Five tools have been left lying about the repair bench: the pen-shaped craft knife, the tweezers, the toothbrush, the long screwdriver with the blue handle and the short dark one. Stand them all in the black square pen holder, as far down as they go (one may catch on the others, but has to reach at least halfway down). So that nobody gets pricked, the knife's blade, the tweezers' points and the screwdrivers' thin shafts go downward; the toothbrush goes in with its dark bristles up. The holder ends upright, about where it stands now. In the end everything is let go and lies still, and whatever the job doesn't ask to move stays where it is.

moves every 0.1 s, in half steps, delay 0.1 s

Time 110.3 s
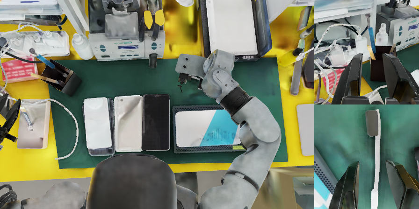C582 R541705297495600499531503595030e560648258 L428665278540520589591505458025e422622218

R493488517504496496500 L498494494
R497488514506498498500 L500496496
R495486514506498500500 L500494498
R495484516506498500500 L500494498
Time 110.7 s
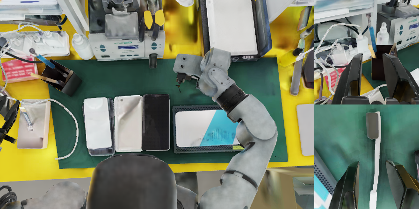C582 R541705297497600497530503595030e558648259 L427665278539520590591506459025e423622218

R495484516506498500500 L500494500
R495486516506498500500 L500494500
R493486515506498500500 L500496498
R493484515506498500500 L500496498
R493484515506498500500 L500496498
R491484515506498502500 L500494500
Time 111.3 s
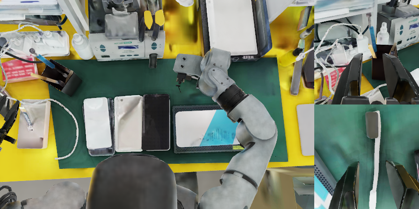C582 R541705297497600497529503596030e558648259 L427665278539520590591506459025e423622218

R493484517506498502500 L500494500
R493484517506498502500 L502496500
R493484517506498500500 L502496500
R493484517506498500500 L502496500
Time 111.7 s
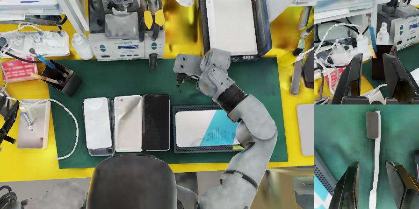C582 R541705297497600497529503596030e558648259 L427665278539520590591506459025e423622218

R493484515506498500500 L502494500
R493484515506498502500 L500496500
R493484515506498502500 L500496500
R493484515506498502500
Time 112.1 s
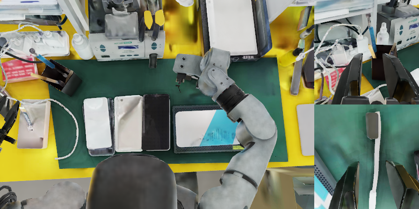C582 R541705297497600498529503596030e558648259 L427665277539520590591506459025e423622218

R493486515506500502500
R493486515506500500500
R495486514
R495486514
R495486514506498502500
R495486514506498502500
R493484515506498502500
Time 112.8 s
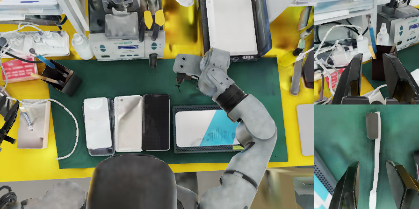C582 R541705297497600497529503596030e558648259 L427665277539519590591507459025e423622218

R493486515
R493486515
R493488517506498502500
R493490519508496501500
R491492521508496501500
R489492521508496501500
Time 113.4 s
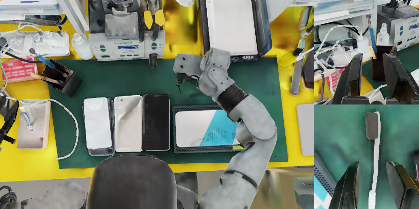C582 R541706297497600498528503596030e558648259 L427665278539519590591507459025e423622218

R492492523508496501500
R492492523508496501500
R491490521508496501500
R493492517506498500500
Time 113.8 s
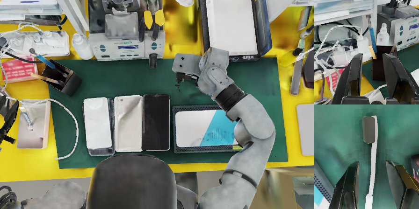C582 R540707299497600499527502596030e557649260 L427665278539519590591507459025e423621218

R495494514506498500500
R495496514506498500500
R495496514506498502500
R495496514506498502500
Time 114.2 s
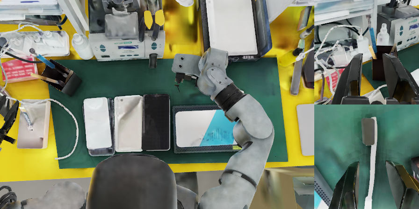C582 R540708299497600500526501596030e557649260 L427665278539519590591507459025e423621218

R493496515
R493496515
R493496515
R493496515e494490506
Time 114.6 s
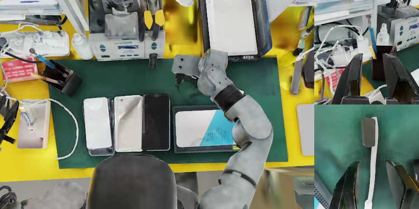C582 R540709299497600500526501597030e557650259 L427665278539519590591507459025e423621218

R493496515e493490509
R493498511
R493496513
R500500500500500500500
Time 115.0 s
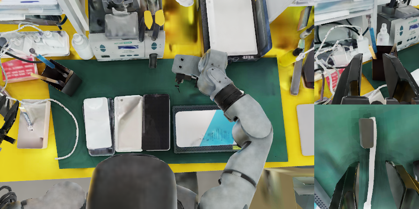C582 R541710299497600501526500597030e557650260 L427665278539519590591507459025e423621218

R500500500
hold
hold
hold
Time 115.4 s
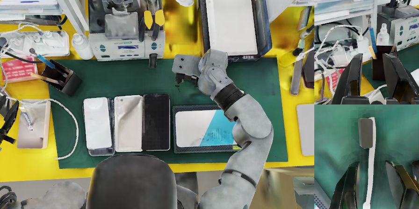C582 R541710299497600501526500597030e557649260 L427665278539519590591507459025e423621218

hold
R498498502500500500470
R498498500500500500470
R498500500500500500484
R498500502500500500492
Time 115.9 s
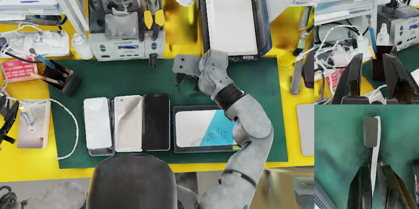C582 R541710299497600501526500597008e557649260 L427665278539519590591507459025e423621218

R498498502500500500493
R498500502500500500493
R496500502
R496498502
R496498502
R496498502
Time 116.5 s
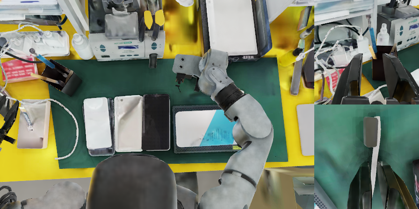C582 R541710299497600500526500597008e557649260 L427665278539519590591507459025e423621218

hold
R496500502
R496500502
R496498500
R498474502
R498452502
R474416506505496512493
R451392514512494521493
R423390514514490533493
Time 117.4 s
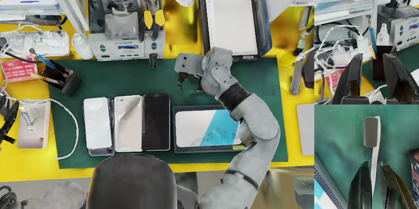C582 R541703298495600500526502597008e559646260 L427665278539519590591507459025e423621218

R407396515515490541493
R399406515515490545493
R399410517517490545493
R399412519519490543493
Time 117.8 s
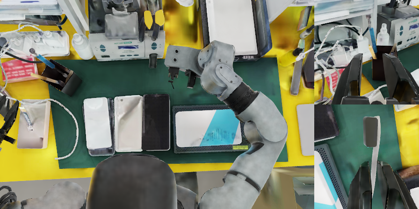C582 R527688299473596504521501598008e560642260 L427665278539519590591507459025e423621218

R397414519519490545493
R399414519519492545493
R401416517517492545493
R405420517517492545493
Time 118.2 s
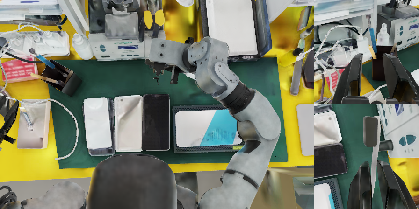C582 R510677301450586509516499599008e558643261 L427665278539519590591507459025e423621218

R403422517517494545493
R427436517517496535493
R449450512512498525493
R463460511509498519493
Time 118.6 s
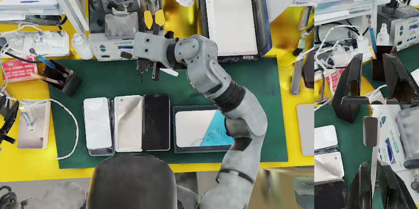C582 R496669303432572513514496599008e553645263 L427665278539519590591507459025e423621218

R460460507509498519493
R462462507509498519493
R464462507509498517493
R464462505509498517493
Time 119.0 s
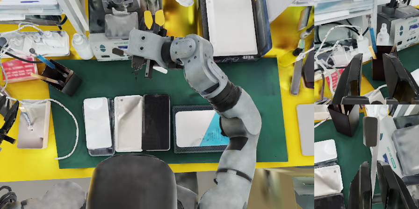C582 R491666304426565515515495599008e551647264 L427665278539519590591507459025e423621218

R462462505507498518493
R462462505509498519493
R462462505509498519493
R462460505509498519493
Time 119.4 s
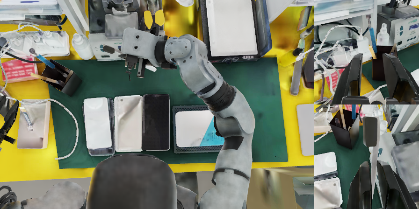C582 R486663304420558516516494599008e548648264 L427665278539519590591507459025e423621218

R464462505507498518493
R464464503507498518493
R464462503507498518493
R462462501507498518493
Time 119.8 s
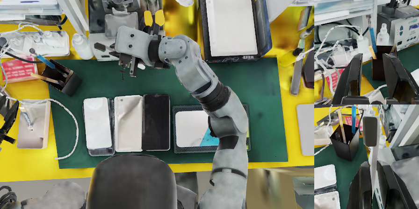C582 R481660305416551517516494598008e545650264 L427665278539519590591507459025e423621218

R462462503507500518493
R462462501509498519493
R466464500507498518493
R466464498507498518493
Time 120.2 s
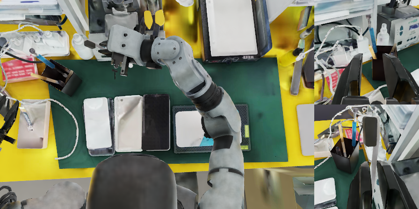C582 R475657305412543518517494598008e542652264 L427665278539519590591507459025e423621218

R464462499507500518493
R462462497507500520493
R462462497507500518493
R462462497507500518493
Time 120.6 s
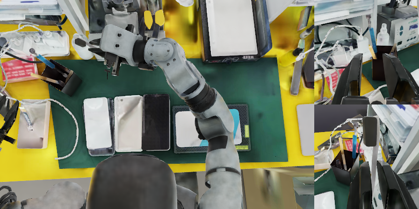C582 R470655305408535520519494598008e539653264 L427665278539519590591507459025e423621218

R464464497507498518493
R466464496507498518493
R466466494505500518493
R461466493505500518493
